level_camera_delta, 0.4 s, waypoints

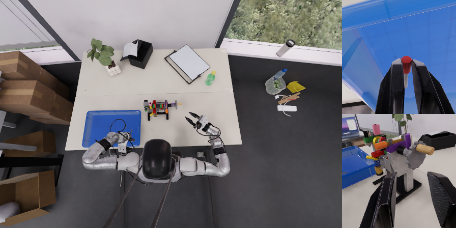R 117 857 259, -79 5 61, 61 5 79, 33. L -261 998 154, 5 97 22, -98 1 18, 10. Camera 1053, 1 95 30, 100 -1 0

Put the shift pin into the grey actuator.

R488508504458489559499 L519434589525462468490
